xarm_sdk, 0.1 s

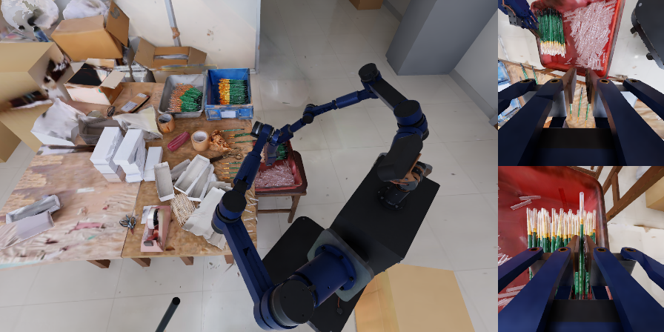R 642 -383 -115, 53 22 -82, 66 -71 24, 6. L 474 -103 95, 28 -24 -93, -71 60 -37, 13. Camera 23 523 1077, 41 -44 -80, -74 -67 -1
right.set_servo_cartesian([641.5, -382.5, -114.7, 163.5, -31.6, 51.8])
right.set_gripper_position(64)
left.set_servo_cartesian([474.2, -102.8, 95.5, -158.3, -0.3, -130.2])
left.set_gripper_position(150)

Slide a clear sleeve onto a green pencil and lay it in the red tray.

right.set_servo_cartesian([643.1, -398.1, -129.5, 161.1, -30.9, 53.2])
right.set_gripper_position(28)
left.set_servo_cartesian([474.2, -102.9, 95.4, -158.3, -0.3, -130.2])
left.set_gripper_position(166)
